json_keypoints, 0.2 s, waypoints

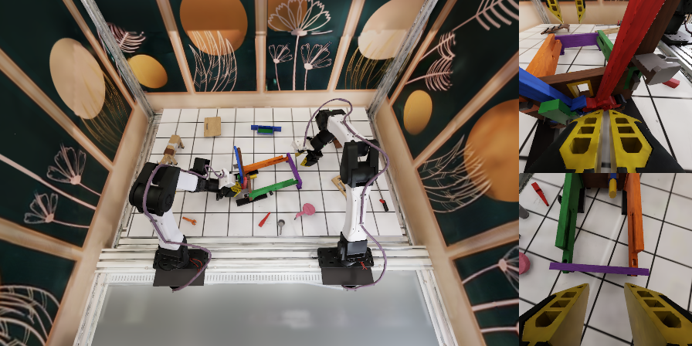R 391 -166 87, -17 55 -81, 94 34 3, 43. L 274 98 40, 4 -90 -43, -100 -5 0, 4. Camera -182 3 951, 51 1 -86, -1 -100 -1
{"right": {"points": [411.4, -232.7, 184.2, 361.3, -176.8, 85.5, 420.3, -155.4, 87.6]}, "left": {"points": [269.1, 206.5, 91.5, 262.2, 97.7, 40.2, 285.9, 98.8, 40.1]}}

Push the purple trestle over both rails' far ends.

{"right": {"points": [405.5, -235.6, 181.1, 349.9, -176.7, 87.1, 409.9, -156.0, 86.0]}, "left": {"points": [268.6, 206.1, 92.0, 262.7, 97.3, 40.6, 285.5, 98.4, 40.6]}}
